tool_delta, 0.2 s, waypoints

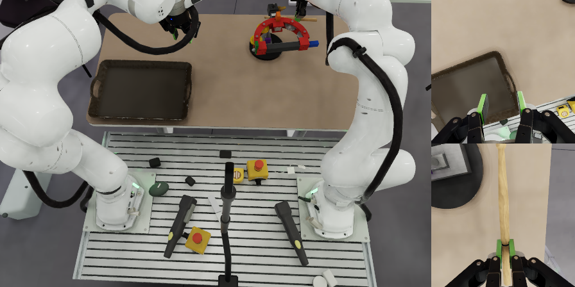R 348 996 1042, 1 100 3, 8 -3 100, 13. L -119 812 761, 5 99 16, 96 0 -30, 49. Camera 1073, -1 91 41, 100 1 0

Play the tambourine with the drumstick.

R503505556500500503487 L500500500500500500501
